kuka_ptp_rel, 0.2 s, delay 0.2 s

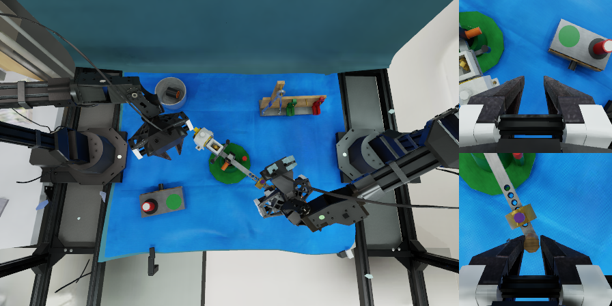R joints 32 8 19 -27 67 106, -115 -118 111, 38 19 -91, 46 -89 1, 18. L joints 14 -14 30 -33 71 79, -34 163 189, -48 -23 -85, -55 83 8, 24. Camera -167 21 772, 23 -2 -97, 0 -100 2

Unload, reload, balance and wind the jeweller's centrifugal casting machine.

R: GRIP(3.7)
L: PTP_REL {A1 0.80, A2 6.52, A3 -6.43, A4 -1.95, A5 3.09, A6 5.20}
L: GRIP(24.6)
